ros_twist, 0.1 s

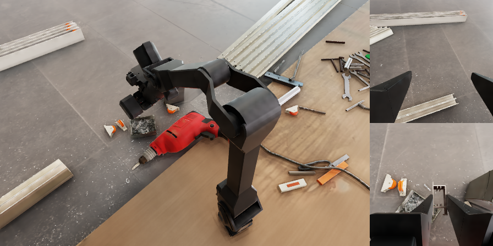R 425 -164 88, 56 16 -82, 28 -96 1, 15. L 356 230 295, 77 -1 -64, 0 -100 1, 86. Camera -81 -45 651, 53 -27 -81, -46 -89 0

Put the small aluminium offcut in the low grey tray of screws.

right_twist: {linear: {x: -0.115, y: 0.071, z: -0.063}, angular: {x: 0.01, y: 0.03, z: 0.33}}
right_gripper: {position: 0.000}
left_twist: {linear: {x: 0.000, y: 0.000, z: 0.000}, angular: {x: 0.00, y: 0.00, z: 0.00}}
left_gripper: {position: 0.086}
